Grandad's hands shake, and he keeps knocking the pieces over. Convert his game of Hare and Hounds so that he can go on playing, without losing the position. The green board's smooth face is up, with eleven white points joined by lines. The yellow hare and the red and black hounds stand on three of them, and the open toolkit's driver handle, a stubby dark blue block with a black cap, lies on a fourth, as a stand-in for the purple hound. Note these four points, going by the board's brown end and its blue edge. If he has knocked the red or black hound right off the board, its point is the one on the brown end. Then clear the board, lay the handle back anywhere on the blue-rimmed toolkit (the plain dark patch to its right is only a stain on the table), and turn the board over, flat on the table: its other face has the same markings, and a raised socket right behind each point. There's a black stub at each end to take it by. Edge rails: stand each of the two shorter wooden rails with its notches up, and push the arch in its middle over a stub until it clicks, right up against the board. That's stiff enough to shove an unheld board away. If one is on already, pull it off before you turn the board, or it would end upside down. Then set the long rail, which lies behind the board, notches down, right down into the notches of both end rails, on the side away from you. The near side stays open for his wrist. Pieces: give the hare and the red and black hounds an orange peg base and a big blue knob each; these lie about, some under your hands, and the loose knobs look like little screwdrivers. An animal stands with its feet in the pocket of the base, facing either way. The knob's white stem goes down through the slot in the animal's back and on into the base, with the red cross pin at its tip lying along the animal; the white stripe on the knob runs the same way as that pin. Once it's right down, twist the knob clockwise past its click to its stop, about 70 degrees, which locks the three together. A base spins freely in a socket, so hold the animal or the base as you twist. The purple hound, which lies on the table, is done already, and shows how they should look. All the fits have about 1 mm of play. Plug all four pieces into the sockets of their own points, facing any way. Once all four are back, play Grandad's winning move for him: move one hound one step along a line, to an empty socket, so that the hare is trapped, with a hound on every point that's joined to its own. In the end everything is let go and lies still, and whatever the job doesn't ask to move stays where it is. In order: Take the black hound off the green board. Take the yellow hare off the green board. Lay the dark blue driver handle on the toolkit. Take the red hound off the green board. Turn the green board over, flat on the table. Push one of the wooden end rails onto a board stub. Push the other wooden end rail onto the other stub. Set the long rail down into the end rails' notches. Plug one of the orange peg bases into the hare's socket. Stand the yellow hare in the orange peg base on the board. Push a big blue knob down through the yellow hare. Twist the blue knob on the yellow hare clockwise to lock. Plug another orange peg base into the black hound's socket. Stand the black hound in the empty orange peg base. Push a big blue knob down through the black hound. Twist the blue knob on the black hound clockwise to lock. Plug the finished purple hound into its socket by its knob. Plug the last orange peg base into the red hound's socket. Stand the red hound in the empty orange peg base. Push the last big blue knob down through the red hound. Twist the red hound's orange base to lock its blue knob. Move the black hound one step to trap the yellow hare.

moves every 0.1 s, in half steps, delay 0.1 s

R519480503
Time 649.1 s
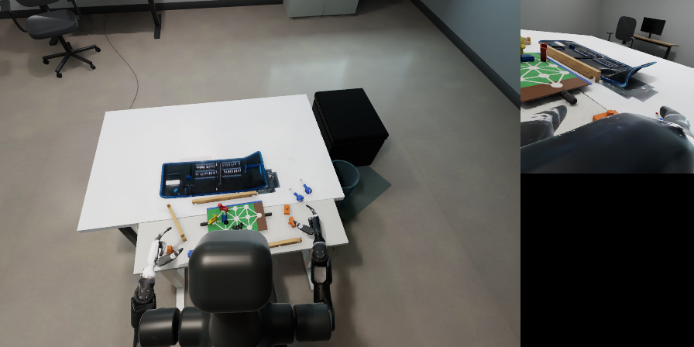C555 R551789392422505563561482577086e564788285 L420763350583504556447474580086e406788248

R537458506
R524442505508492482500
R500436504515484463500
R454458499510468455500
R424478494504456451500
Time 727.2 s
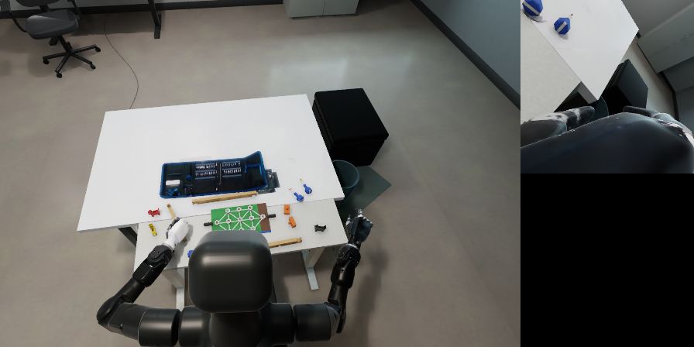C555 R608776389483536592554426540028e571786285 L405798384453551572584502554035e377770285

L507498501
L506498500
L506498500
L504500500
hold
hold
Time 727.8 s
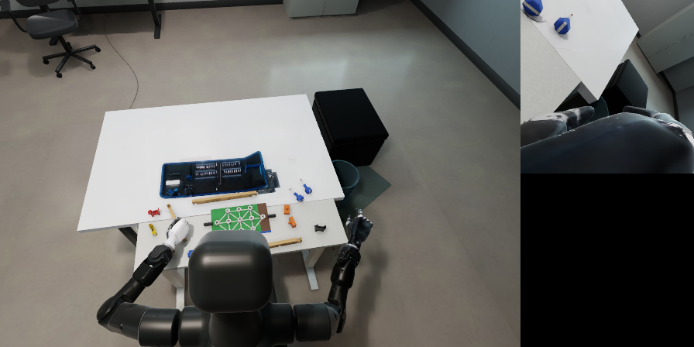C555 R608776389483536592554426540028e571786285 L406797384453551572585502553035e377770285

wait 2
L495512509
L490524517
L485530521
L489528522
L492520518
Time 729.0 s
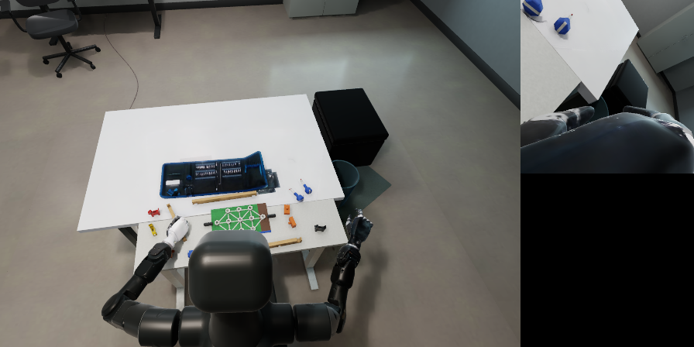C555 R608776389483536592554426540028e571786285 L403804389454552572585502553036e379771288

L501498502503502501470
L501500502503502501470
L500500500500500500489
hold
hold
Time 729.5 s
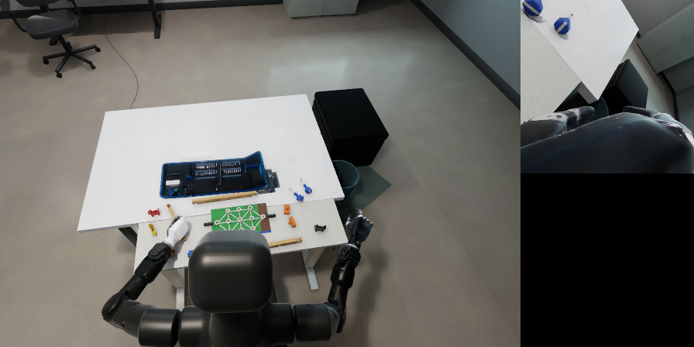C555 R608776389483536592554426540028e571786285 L404804389455551573585501552014e379771288

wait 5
L500478500
L502456499
L532444498510516503500
L558444500519534505500
L586466493514542503500
L596486491504540500500
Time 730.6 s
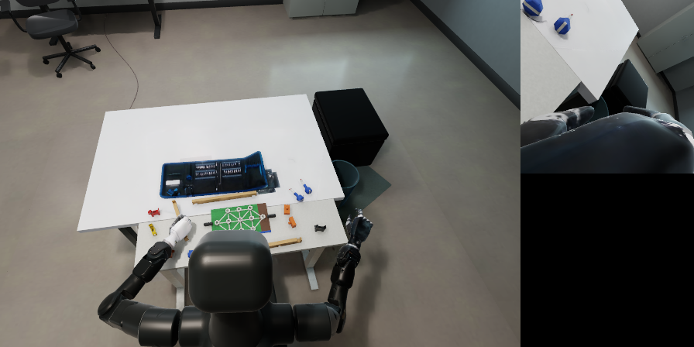C555 R608776389483536592554426540028e571786285 L412796388465547581592500539014e377769289

L598506492494536500500
L595518494487534501500
L562528498491522499500e509492537
L528534504497508499500e509498522
L504524505
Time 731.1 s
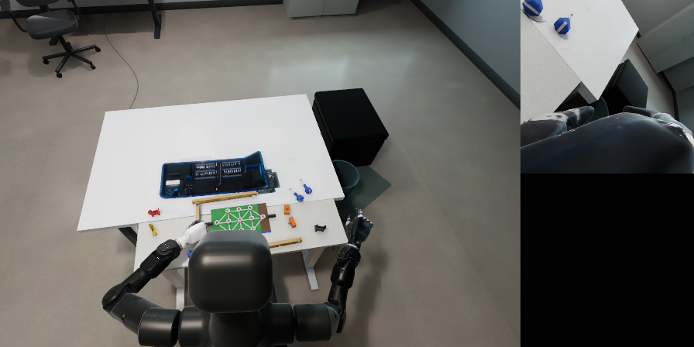C555 R608776389483536592554426540028e571786285 L431800386486552585599502515014e378768295

L503508501
L503494503
L502494504
L501494502
L503496501
hold
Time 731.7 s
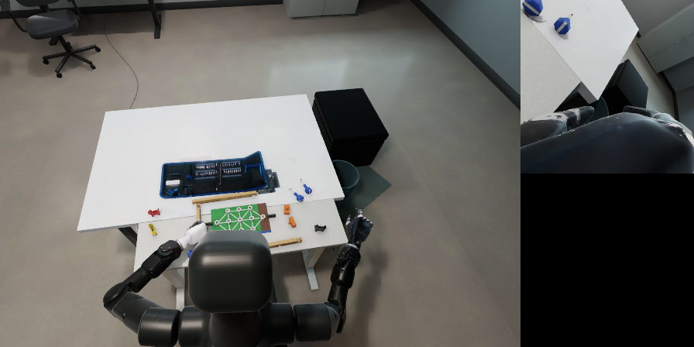C555 R608776389483536592554426540028e571786285 L431803386486552584599502515014e379768296

hold
hold
L505506502503500501500
L510512504
L512512502
L513506501
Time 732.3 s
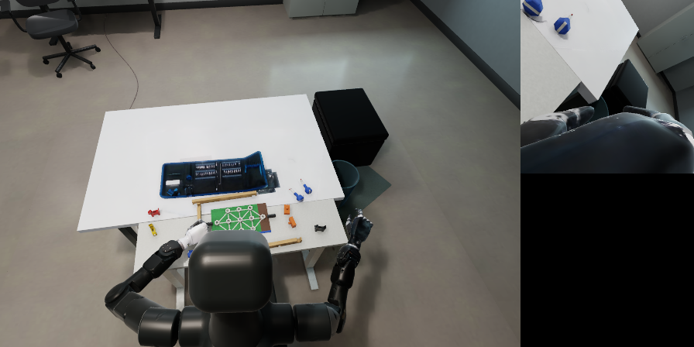C555 R608776389483536592554426540028e571786285 L432803387486551585599502515014e380769296

L513500501
L514500503
L514500503
L517500504
L512500502
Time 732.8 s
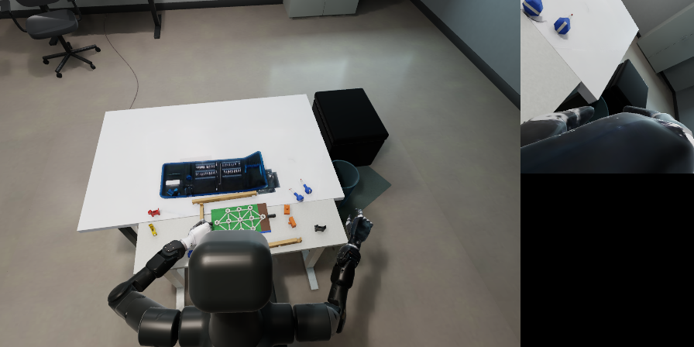C555 R608776389483536592554426540028e571786285 L435804387487551585599502515014e382770297

L505500502
hold
Le496492506
Le496492506
hold
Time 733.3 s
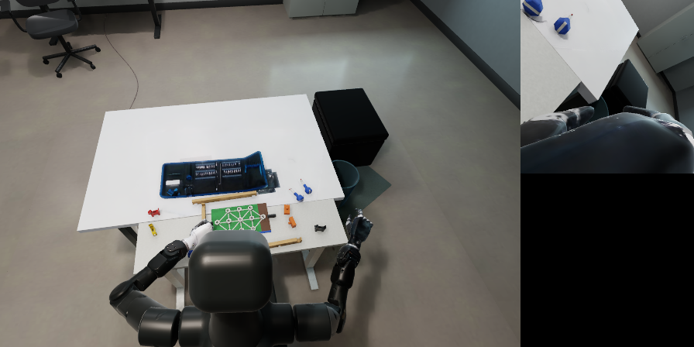C555 R608776389483536592554426540028e571786285 L437804387487550585599502514014e382770298

L496500500
hold
hold
hold
hold
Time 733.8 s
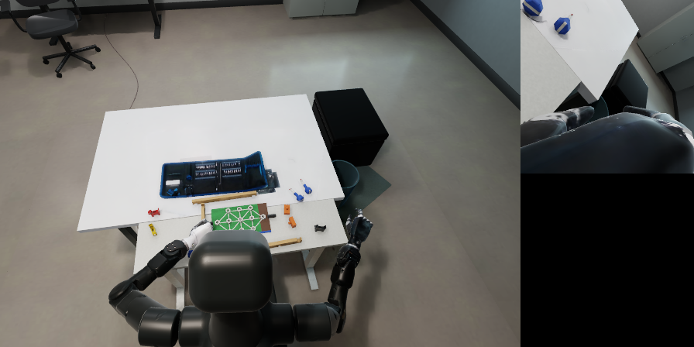C555 R608776389483536592554426540028e571785284 L437804387486551585599502515014e382770298

hold
R480502493494494490511
R461506488485488480511
R445510482475480465507
R446516474468478453500
R434514466466474445500
R422514463466474445500
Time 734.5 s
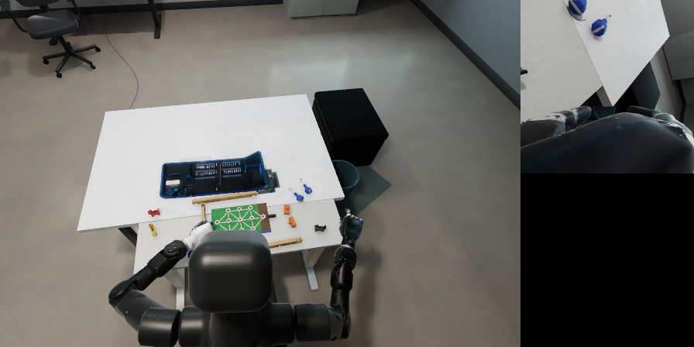C555 R595777386483556581527424559035e575784279 L437804387486551585599502515014e382770298

R403516460468474444500e512494467
R389518457471474445500e497502477
R374520457474476452500
R369520454476478458500
R366518458479480463500
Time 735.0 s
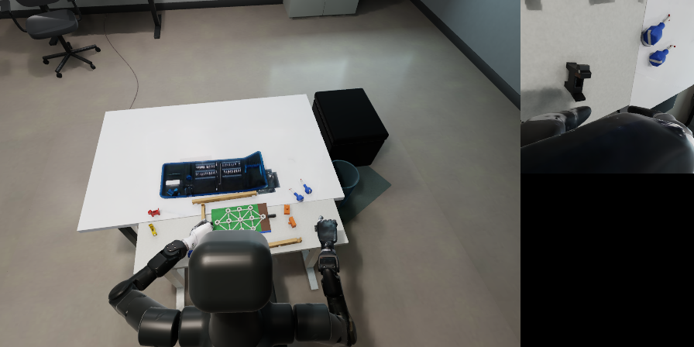C555 R571782376503579561479441578035e577783274 L437804387486551585599502515014e382770298

R367518460483482468500
R363518461484484472500
R361518462483486475500
R364518465481492469500
R370518467480496463500
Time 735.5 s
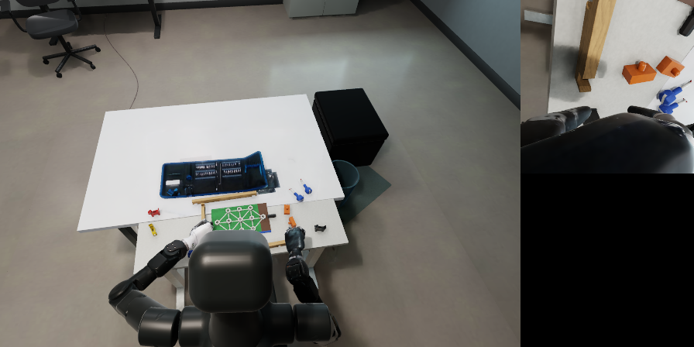C555 R542788366525585546455468583036e563789277 L437804387486551585599502515014e382770298

R384518474479498455500
R404522481478502446500
R440530496485502463500e421504509
R467538505493498483500e462502492
R493528503
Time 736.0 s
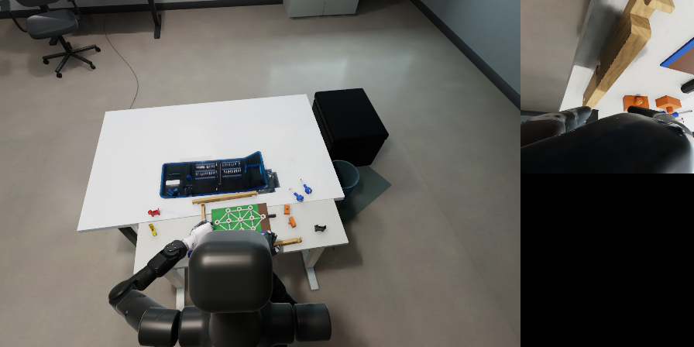C555 R522793361556575534449499586036e541792283 L437804387486551585599502515014e382770298

R501516497
R501504497
hold
hold
hold
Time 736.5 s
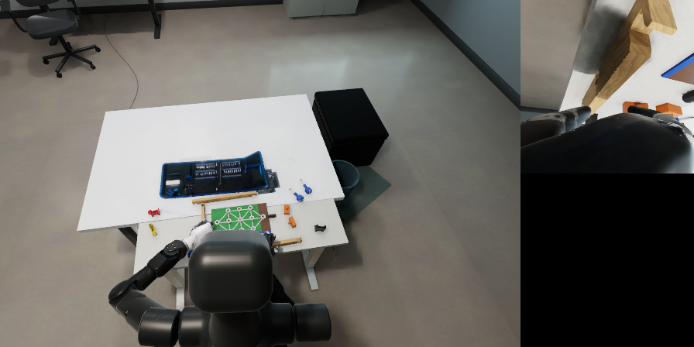C555 R522796361558575533450501586036e540793282 L437804387486551585599502515014e382770298

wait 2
R508514503
R514528507
R520538507
R520538507
R518528506
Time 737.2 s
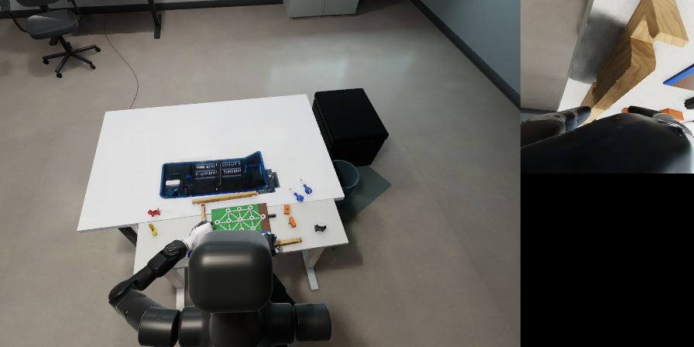C555 R524801363557574534449500586036e542793281 L437804387486551585599502515014e382770298

R512520504
R507510501
R502506499
hold
hold
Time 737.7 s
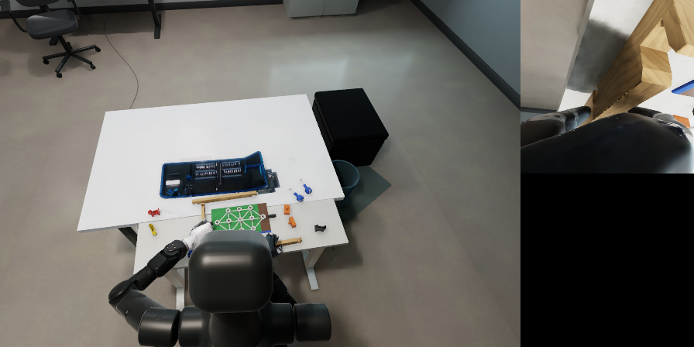C555 R526804363558574534449500586036e544793280 L437804387486551585599502515014e382770298

R500502500498500501470
R500502500498500501470
R500502500500500500487
hold
hold
